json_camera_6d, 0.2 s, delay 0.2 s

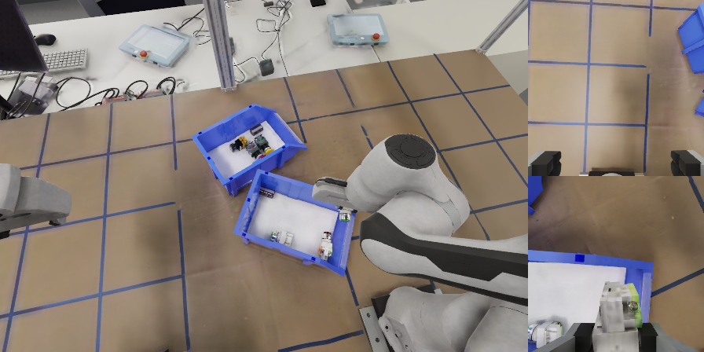R 214 79 627, -3 42 91, 97 23 -8, 28. L -395 84 413, 2 41 91, 97 -23 9, 78. Camera 799, 0 -41 -91
{"right": {"position": [0.214, 0.079, 0.627], "rotation": [0.239, -0.879, 0.413, 0.971, 0.228, -0.078], "gripper": 0.028}, "left": {"position": [-0.395, 0.084, 0.413], "rotation": [-0.244, -0.884, 0.399, 0.970, -0.229, 0.085], "gripper": 0.078}}

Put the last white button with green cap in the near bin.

{"right": {"position": [0.212, 0.105, 0.682], "rotation": [0.278, -0.872, 0.404, 0.960, 0.265, -0.088], "gripper": 0.000}, "left": {"position": [-0.395, 0.084, 0.413], "rotation": [-0.244, -0.884, 0.399, 0.970, -0.229, 0.085], "gripper": 0.078}}
